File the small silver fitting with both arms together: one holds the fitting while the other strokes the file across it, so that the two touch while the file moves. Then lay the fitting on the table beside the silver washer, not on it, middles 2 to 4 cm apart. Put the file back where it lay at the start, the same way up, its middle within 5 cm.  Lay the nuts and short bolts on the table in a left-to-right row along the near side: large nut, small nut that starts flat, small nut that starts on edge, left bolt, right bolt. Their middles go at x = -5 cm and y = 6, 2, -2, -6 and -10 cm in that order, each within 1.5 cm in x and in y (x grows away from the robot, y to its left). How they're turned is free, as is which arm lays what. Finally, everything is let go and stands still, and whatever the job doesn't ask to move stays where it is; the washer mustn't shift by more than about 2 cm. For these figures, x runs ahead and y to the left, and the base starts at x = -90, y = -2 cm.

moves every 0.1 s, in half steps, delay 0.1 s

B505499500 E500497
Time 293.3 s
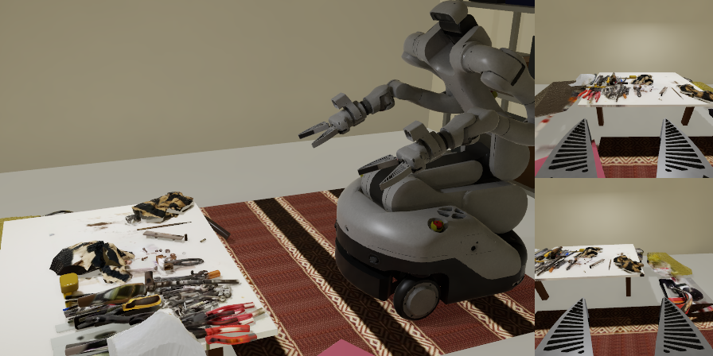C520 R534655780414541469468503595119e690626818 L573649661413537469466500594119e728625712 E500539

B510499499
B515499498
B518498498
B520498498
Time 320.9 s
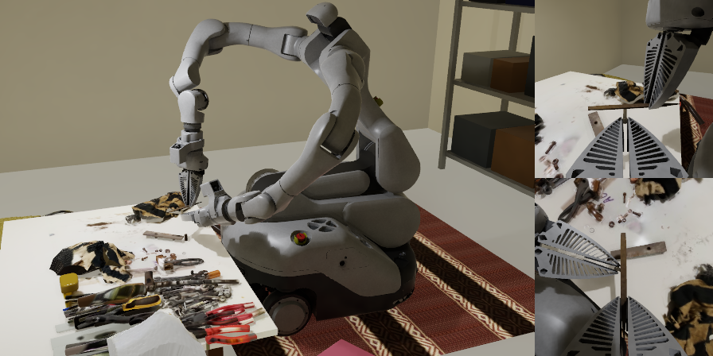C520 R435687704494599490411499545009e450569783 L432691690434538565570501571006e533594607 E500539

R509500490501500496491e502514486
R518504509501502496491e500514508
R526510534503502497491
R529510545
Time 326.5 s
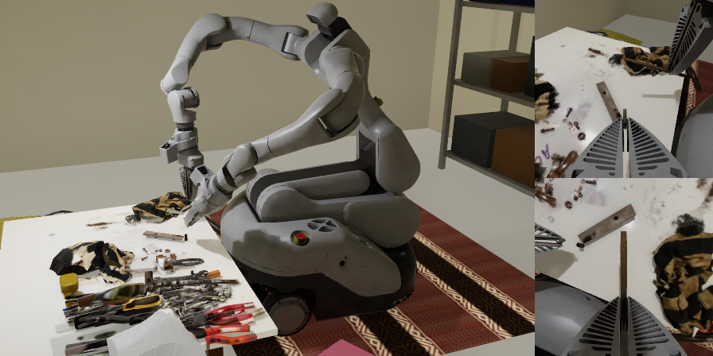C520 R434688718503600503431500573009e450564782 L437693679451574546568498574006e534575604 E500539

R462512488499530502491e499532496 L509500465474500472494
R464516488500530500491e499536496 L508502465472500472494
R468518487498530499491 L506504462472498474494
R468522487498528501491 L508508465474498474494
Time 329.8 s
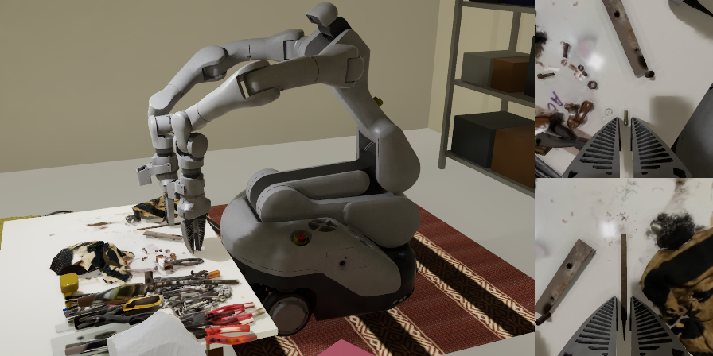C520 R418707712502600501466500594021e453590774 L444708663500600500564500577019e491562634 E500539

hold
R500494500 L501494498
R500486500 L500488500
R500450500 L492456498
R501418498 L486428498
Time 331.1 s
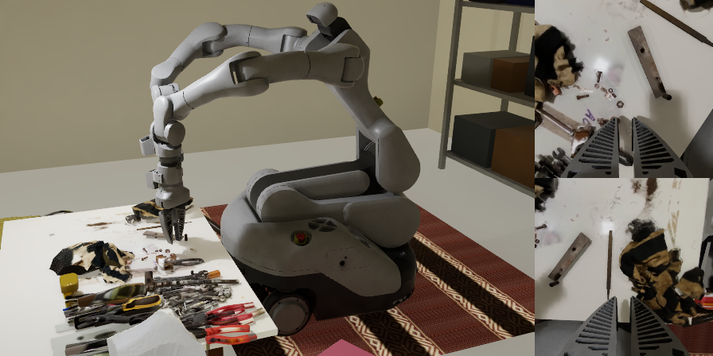C520 R420684725502600501460500592021e450571791 L427699661500600500564500577022e486558646 E500539

R501478542498498501500 L491512504
R508486560498496499500
R511486573498494499500e518462563
R508488548e513464537
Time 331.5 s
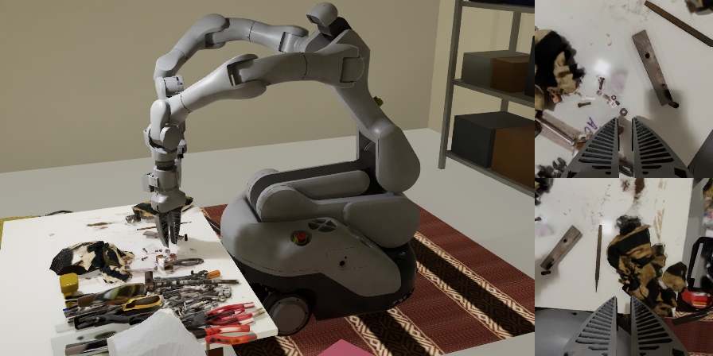C520 R421681736502600500457500590021e452565801 L425701662500600500565500576022e484561650 E500539

R503482542499496502500
R507486558499494502500
R511488565
R510490546498498499500
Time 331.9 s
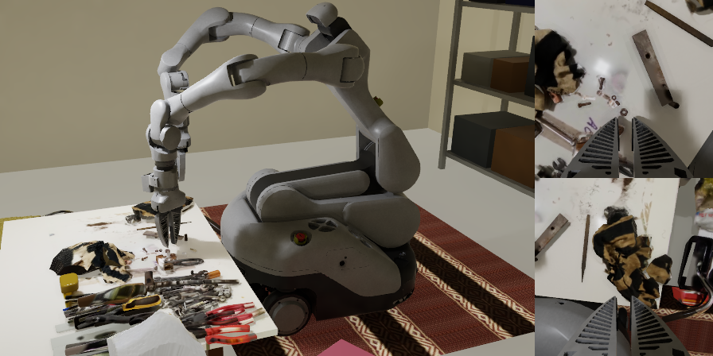C520 R422679747501600501454500589021e455561809 L425702662500600500565500576022e484561650 E500539

R509490536
R509492536498496499500
R506494531e515484527
R508496525e513484520 Le498492508
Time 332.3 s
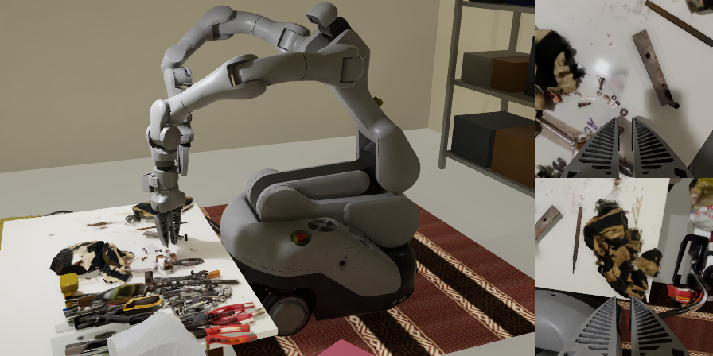C520 R424677755501600500452500587021e459560817 L425702662500600500564500576022e484561650 E500539

R502492517 Le498492508
R504494516499498502500 L495494505
R505496514 L496496505
R506498510 L499498504
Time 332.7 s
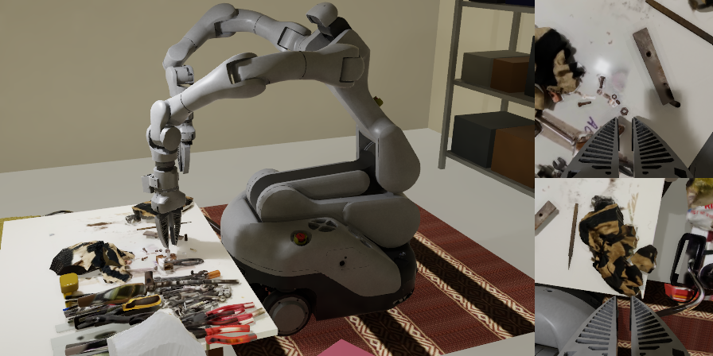C520 R424676759500600500451500587021e460558820 L425702661500600499565500576022e483560651 E500539

R505498512 L499498504
R505498512 L499498504
R503498511 L499498504
R504498507
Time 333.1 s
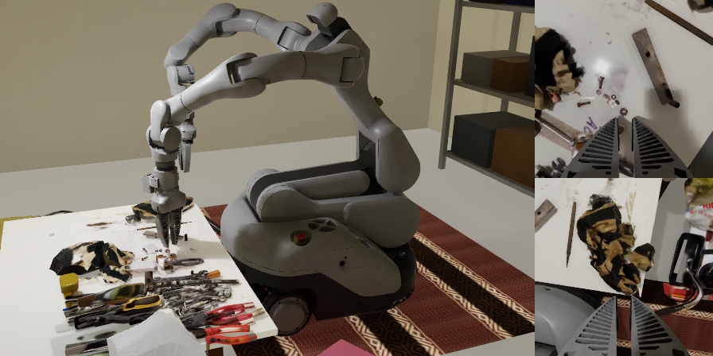C520 R424676761499600500451500587021e462558821 L425702661500600499565500576022e483560651 E500539

R505500504
R504500501
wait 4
L495508503
L490516506
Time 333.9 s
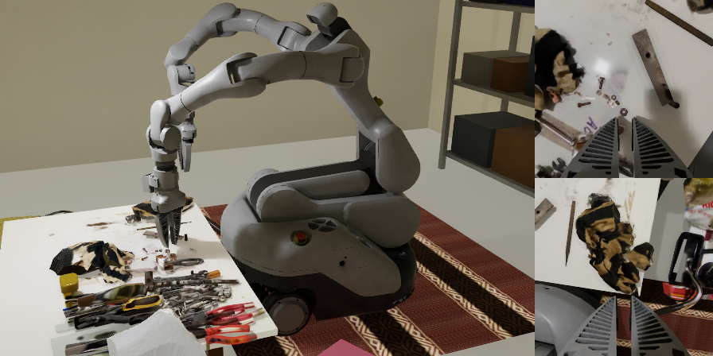C520 R425676761500600500451500587021e462558822 L425702662500600500564500576022e483561652 E500539

L490524506
L493526502
L501524498
L503520497
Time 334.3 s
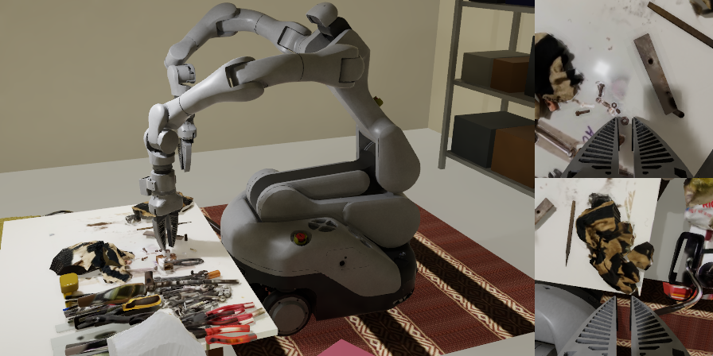C520 R425676761500600500451500587021e462558822 L423705663500600500564500577022e482564655 E500539

L504514495
L503510497
L504506495500500500493
L502506494500500500493
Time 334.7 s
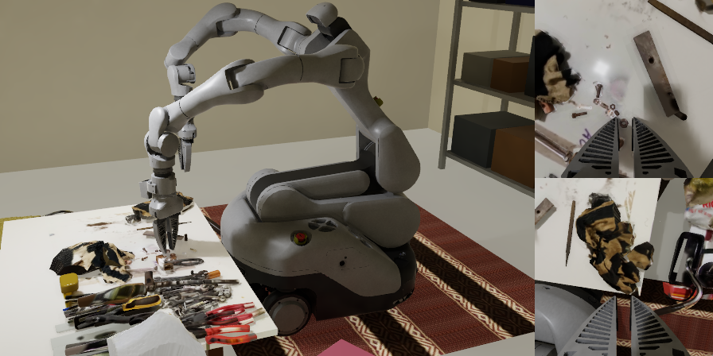C520 R425676761500600500451500587021e462558822 L423707663500600500564500577021e482565655 E500539

L502504494500500500490
L503504497500500500495
L504504495
L503504497
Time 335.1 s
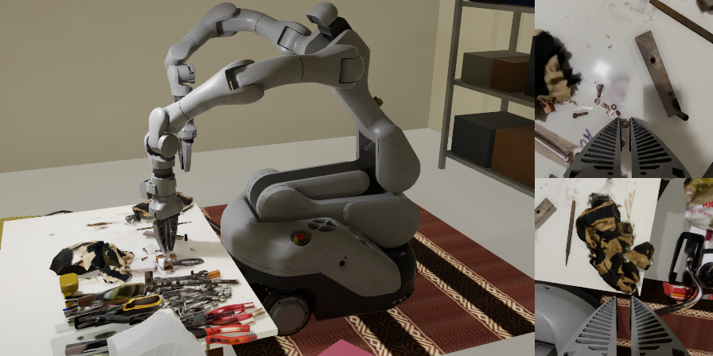C520 R425676761500600500451500587021e462558822 L422708663499600501564500577014e482566655 E500539

L505502497
L505502497498500499486
L505502497
L505504497
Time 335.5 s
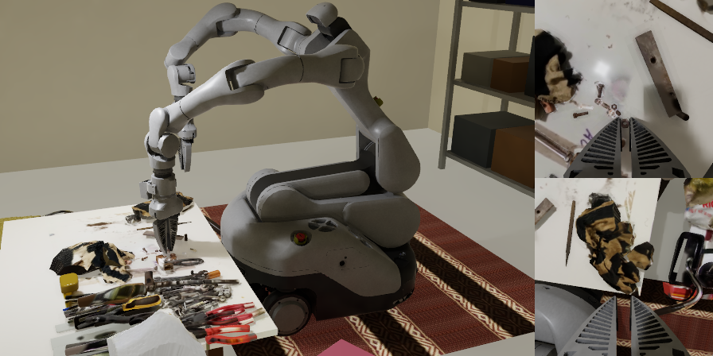C520 R425676761500600500451500587021e462558822 L422708663499600500564500577014e482565655 E500539

L504504499
L504502499
L505498497
L505494497
L505478497
L504466499
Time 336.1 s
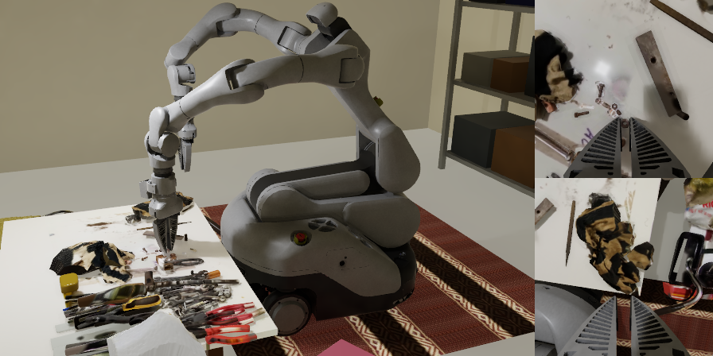C520 R425676761500600500451500587021e462558822 L422707663499600500564501577014e482564654 E500539

L502458499
L503458497
L501474496
L501490496
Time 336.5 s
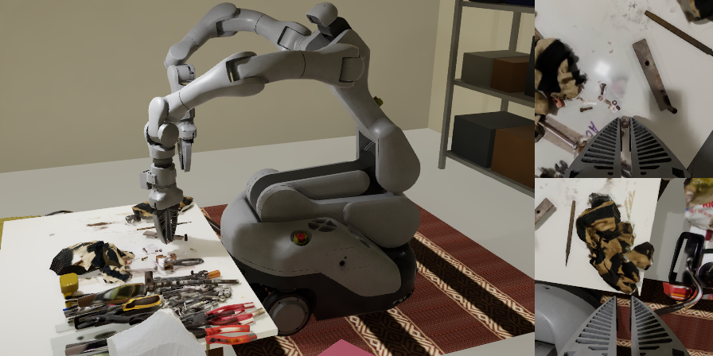C520 R425676761500600500451500587021e462558822 L423699663499600500564500577014e483560653 E500539

L505498497
L505500497
L504500499
L504500499
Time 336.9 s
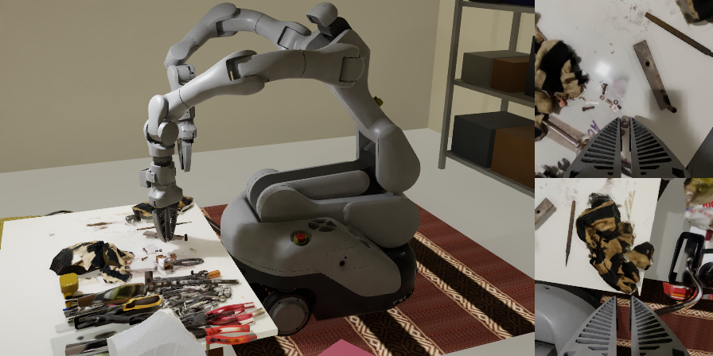C520 R425676761500600500451500587021e462558822 L423699663499600500564500577014e484559651 E500539

L502502499
L502502499
L503500497
L503502497
L505502497
L503502497
L503502497
L503502497
L503502497
L503500497
L503500497
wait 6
L527498499500492500490
L554496500500484500490
L571492499501480498490
L573490497500480500490
L559492497500482500490
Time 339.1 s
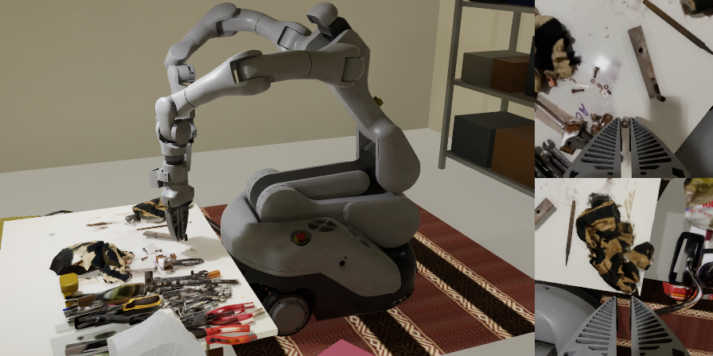C520 R425676761500600500451500587021e462558822 L432698663500600500557500582014e487557644 E500539

L559494497502482501490
L562496500502480501490
L556496499500482500490
L546508500499484502490
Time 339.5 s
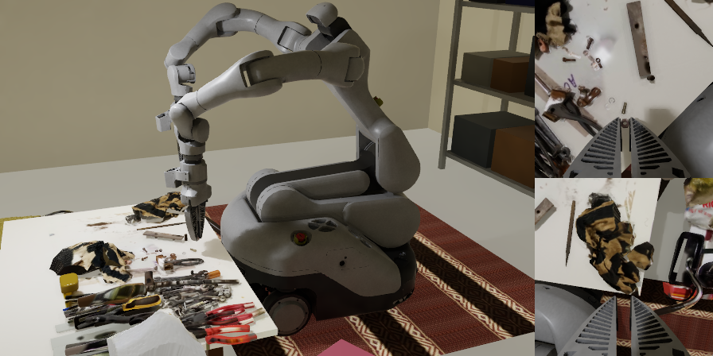C520 R425676761500600500451500587021e462558822 L447697663500600500544500590014e494556632 E500539

L539520502501486502490
L537522502502486501490
L532520503502488501490
L518512503500494500490
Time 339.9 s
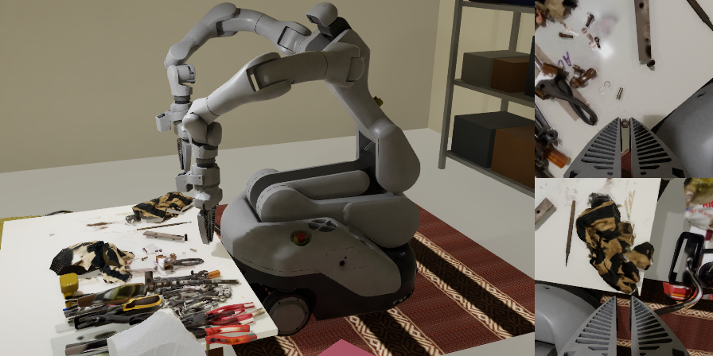C520 R425676761500600500451500587021e462558822 L455700663499600500535501594014e498556627 E500539

L507514504
L501518502
L500520500
L498518499
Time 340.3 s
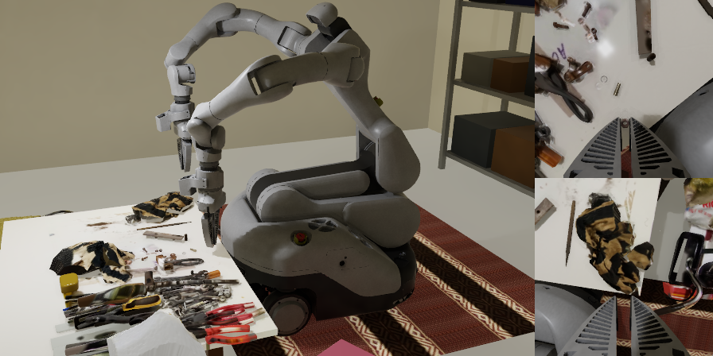C520 R425676761500600500451500587021e462558822 L457703663500600499534501594014e498558626 E500539

L498512501
L498512499
L498512499
L498512499
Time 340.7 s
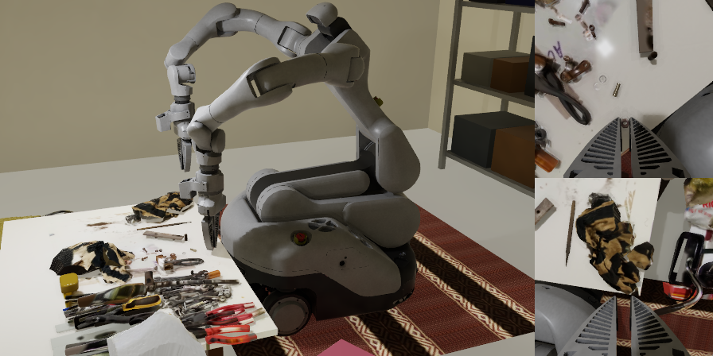C520 R425676761500600500451500587021e462558822 L457706663500600499534501594014e497560626 E500539

L498510501
L498510499
L498506499502498501514
L498502499500498500511
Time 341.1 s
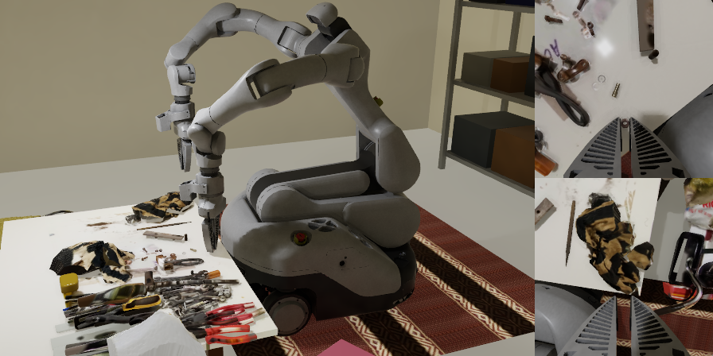C520 R425676761500600500451500587021e462558822 L457707663500600500534500594014e497561627 E500539

L496502499500500500510
hold
hold
hold
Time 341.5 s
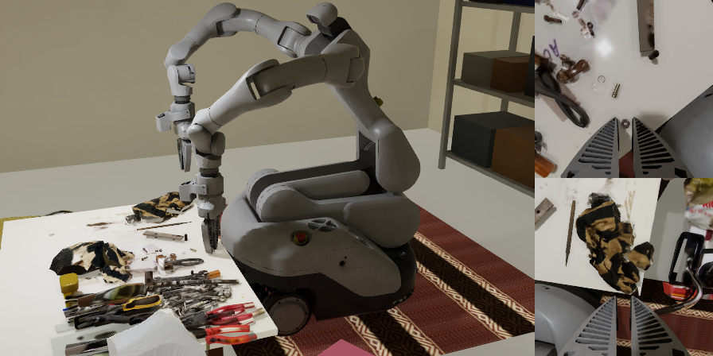C520 R425676761500600500451500587021e462558822 L456707663500600500534500594023e497561627 E500539

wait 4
L500492500
L500486500
L492458500499496502500
L483436502
L454444502501490504500
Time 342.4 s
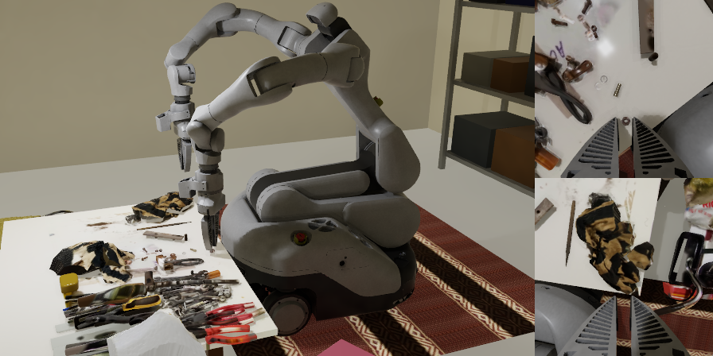C520 R425676761500600500451500587021e462558822 L456703663500600500533500595023e497558627 E500539

L434462501500484506500
L438476498500484506500
L435486501500484506496e485510517
L427492501501482504500e479518523
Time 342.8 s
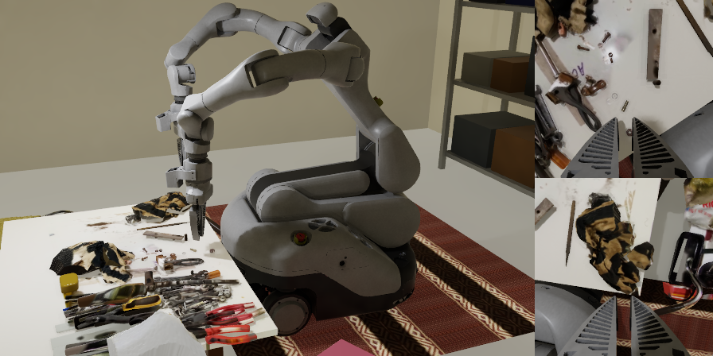C520 R425676761500600500451500587021e462558822 L445696663496600500523501597023e496555629 E500539

L444502501499484502500
L446506502499484504500
L441504505501486504500
L445504504501486504500
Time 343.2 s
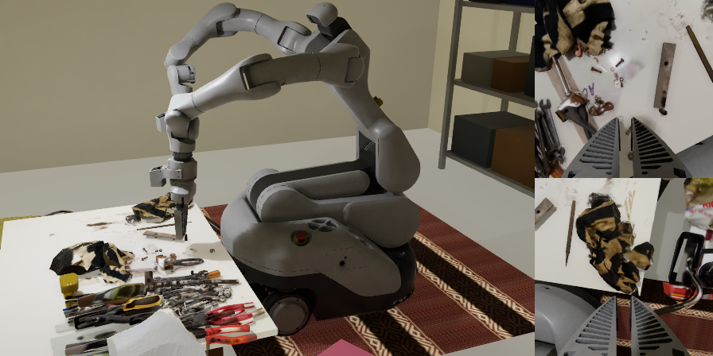C520 R425676761500600500451500587021e462558822 L432695663493600499512501599019e492558634 E500539

L463504507501490502500
L472512505501492502500
L478516504501492502500
L484516504499492502500
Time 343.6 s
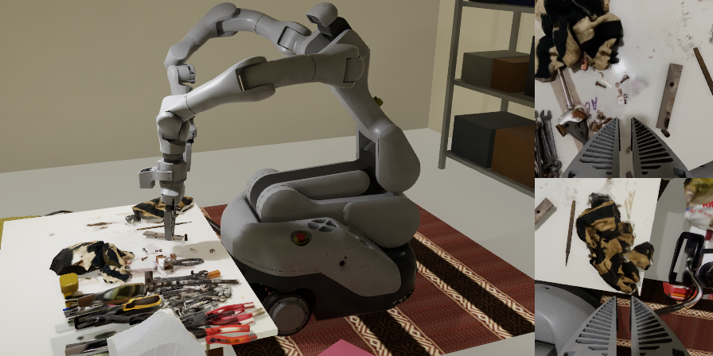C520 R425676761500600500451500587021e462558822 L424697663491600499505501600019e489560638 E500539

L486512505500494500500
L486510505502496501500
L490510506502496501500e500516500
L491508502e501514498
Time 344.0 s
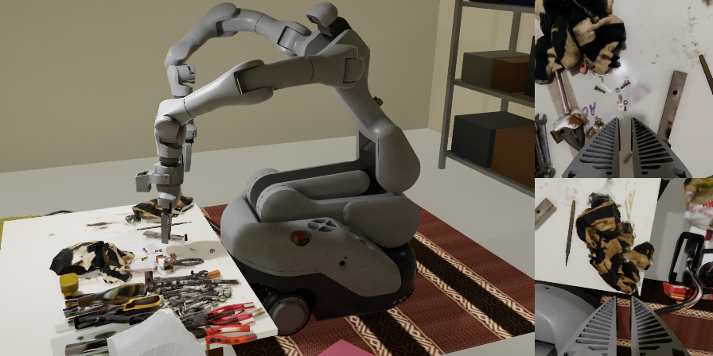C520 R425676761500600500451500587021e462558822 L421699664491600499502501600019e487563641 E500539

L497512497500496500500
L494510498
L494506500499496502500
L495502503
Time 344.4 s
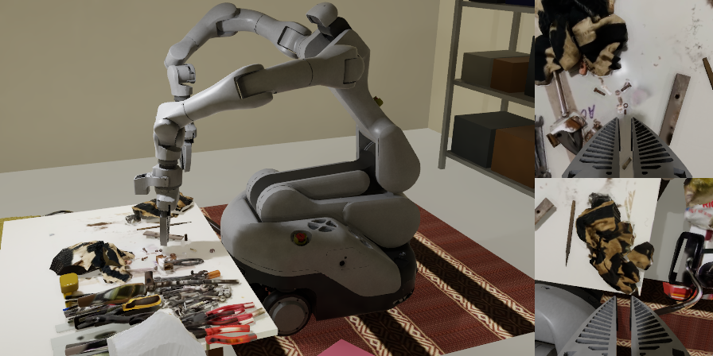C520 R425676761500600500451500587021e462558822 L420701663491600499500501600019e487565641 E500539

L499500504
L499498504
L499498504
L501498504
L501500504
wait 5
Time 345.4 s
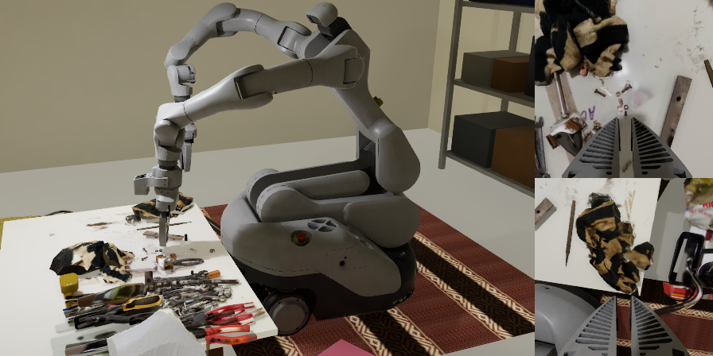C520 R425676761500600500451500587021e462558822 L420702663490599499499501600019e487566641 E500539

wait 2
L496508499
L494516500
L492522498
L494524498
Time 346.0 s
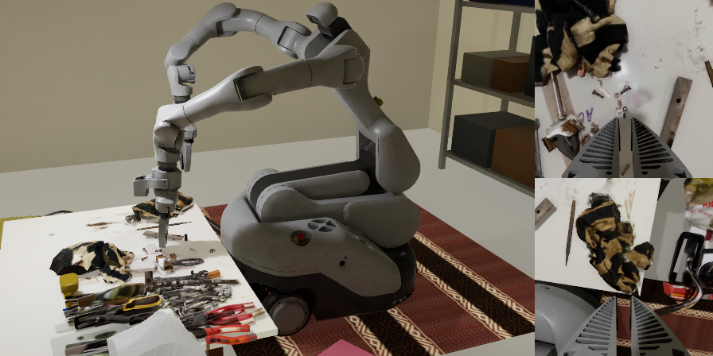C520 R425676761500600500451500587021e462558822 L419703664490599499498501600019e487567642 E500539

L499520498
L501516496
L501512496
L499508496
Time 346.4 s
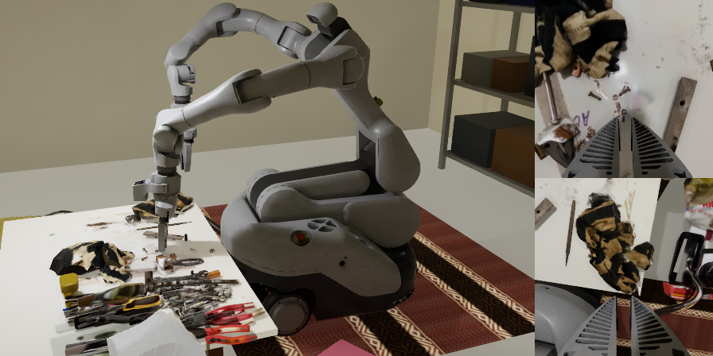C520 R425676761500600500451500587021e462558822 L419707664490599499498500600019e486569644 E500539

L499506496500500500489
L500504494500500500489
L500502494498500499488
L500502494498502501495
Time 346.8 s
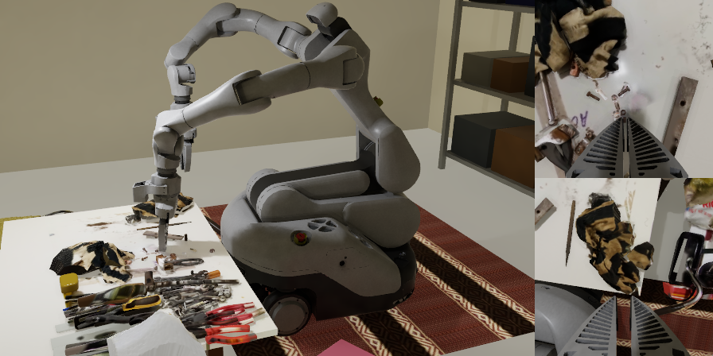C520 R425676761500600500451500587021e462558822 L419708664490599500498500600004e486570644 E500539

L502502494
L502502494
L502496494
L502490494
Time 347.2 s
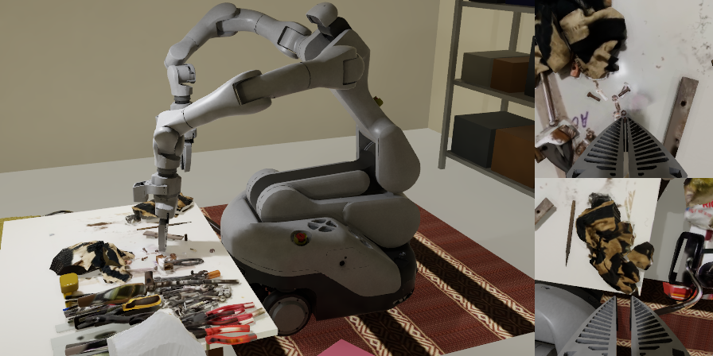C520 R425676761500600500451500587021e462558822 L418708664489599500499500600003e486570644 E500539

L500476494
L501464496
L499456498
L496454499
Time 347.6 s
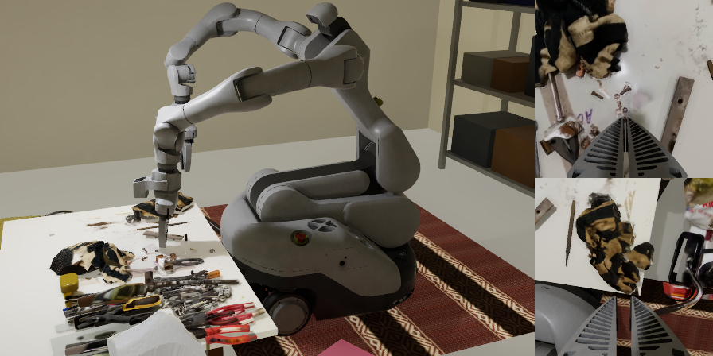C520 R425676761500600500451500587021e462558822 L419703664490599499499501600003e487567642 E500539

L497470497
L499488498e504502493
Le501508496
L505504495
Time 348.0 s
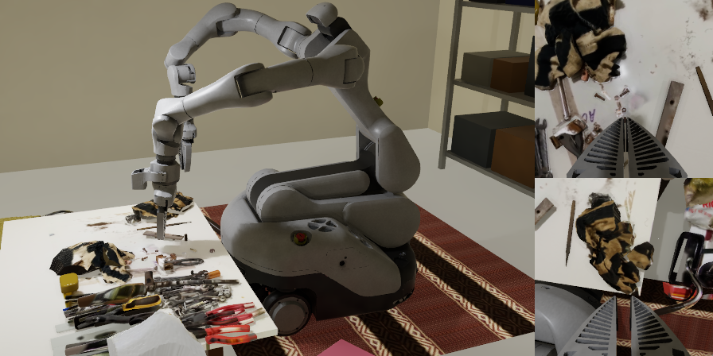C520 R425676761500600500451500587021e462558822 L418698664489599499499500600003e487564641 E500539

L504502495
L502502494
L502502494
L501502496
L501502496
L501502496
L502500494
L502500494
L501500496
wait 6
L524498513500508500498
L549496526500516500498
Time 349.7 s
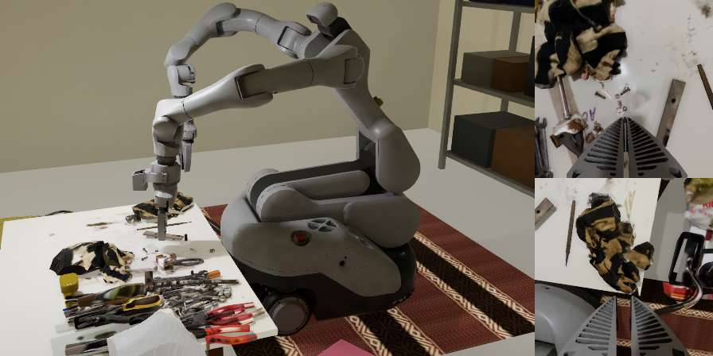C520 R425676761500600500451500587021e462558822 L420698664490599499500501600003e488564639 E500539

L559492533500518500497
L561490533500518500498
L554492531500516500498
L554494531500516500498
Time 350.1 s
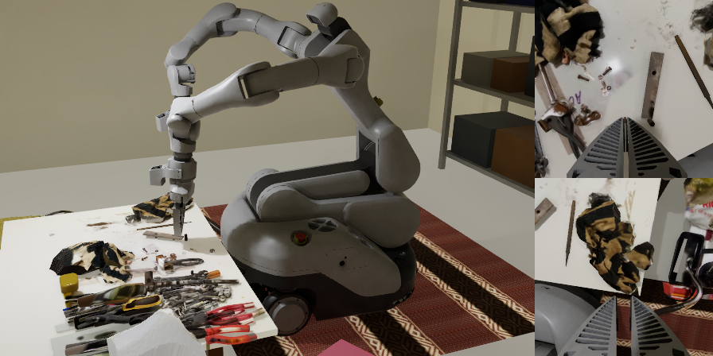C520 R425676761500600500451500587021e462558822 L432697671490600500513501599003e492562633 E500539

L558494532502518501498
L554496531502518501497
L546510527499516502498
L541520524499514502498
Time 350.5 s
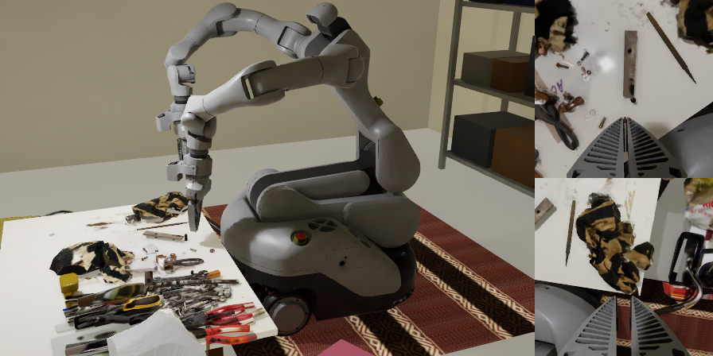C520 R425676761500600500451500587021e462558822 L443697677490600502526501597003e495561629 E500539

L539524523500510500498
L530520519502508499498
L518512511
L509516505
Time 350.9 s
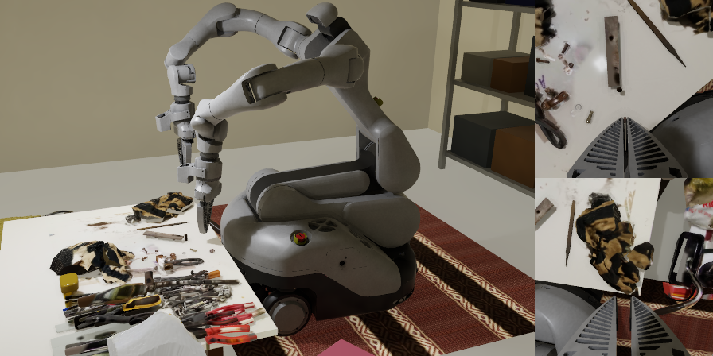C520 R425676761500600500451500587021e462558822 L449700681490599502533501594003e495563628 E500539

L506520502e493502511
L503522503e491500512
L491512502
L492508500
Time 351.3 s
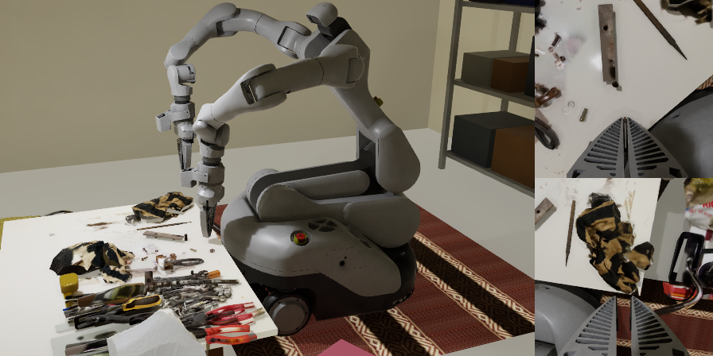C520 R425676761500600500451500587021e462558822 L451704681491600503534500594003e495563629 E500539

L496510501
L498512501
L500514500
L500512500
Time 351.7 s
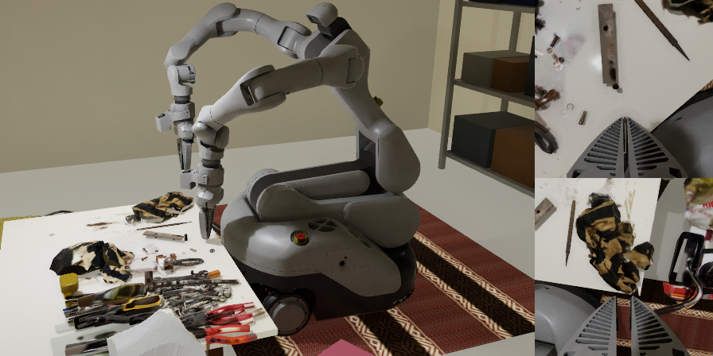C520 R425676761500600500451500587021e462558822 L450706681490599503534501594003e494564630 E500539

L498508501
L498504501500500500516
L498504499500500500516
L498502499500500500514
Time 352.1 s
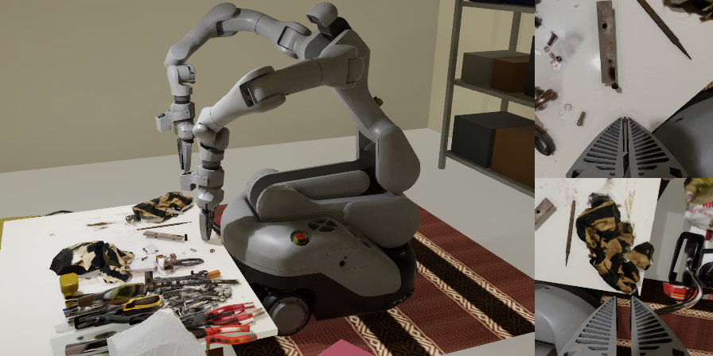C520 R425676761500600500451500587021e462558822 L450707682490599503534501594010e494565630 E500539

hold
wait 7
L500494500
L500486500
L491458495
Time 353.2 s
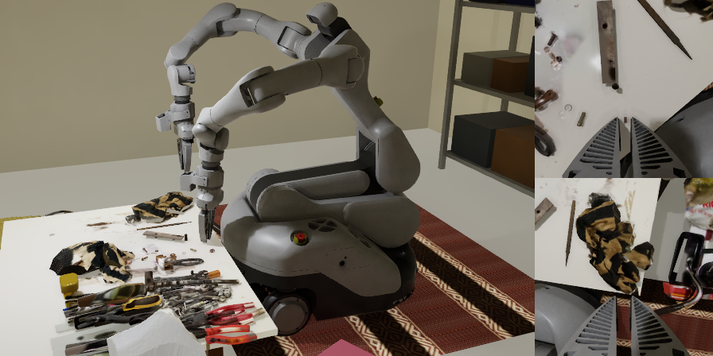C520 R425676761500600500451500587021e462558822 L450707681490600503534501594018e494565630 E500539

L482432491500504500500
L456442478498510501500
L442464470498516499500
L441476467496516499500
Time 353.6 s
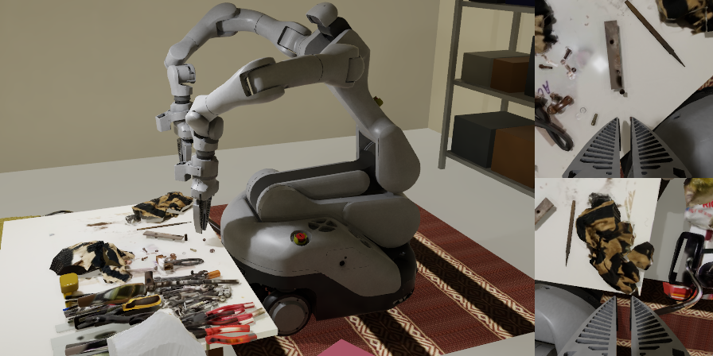C520 R425676761500600500451500587021e462558822 L445698679491600503539501592018e494559631 E500539

L441484467496514499500
L437492466496516499500
L442496468496514499500
L445500473499514498500
